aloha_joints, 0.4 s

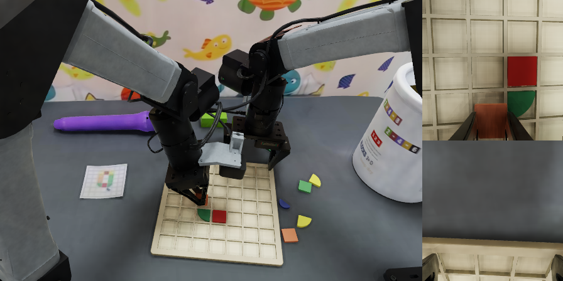R joints 41 125 91 -60 -9 49, 281 -33 22, -15 8 -99, -15 -99 -5, 84. L joints -39 100 55 -42 20 58, 196 78 31, -16 -30 -94, -98 14 12, 24. Camera -151 123 521, 70 -11 -70, -9 -99 6
[-0.680, 1.741, 0.964, -0.726, 0.351, 1.008, 0.24, 0.710, 2.183, 1.592, -1.043, -0.157, 0.855, 0.86]

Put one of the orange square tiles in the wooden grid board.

[-0.685, 1.764, 0.965, -0.717, 0.350, 0.996, 0.20, 0.701, 2.231, 1.555, -1.031, -0.156, 0.839, 0.85]
